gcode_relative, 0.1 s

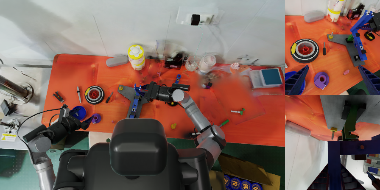R 438 -13 125, 32 81 -49, -95 26 -20, 20. L 280 275 205, 67 -56 -49, -48 -83 29, 103. Camera 41 -34 1244, 31 0 -95, -1 -100 0

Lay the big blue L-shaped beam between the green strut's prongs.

T1 G91 G1 X0.4 Y0.1 Z-0.8 A0.0 B0.0 C0.0 S0.0
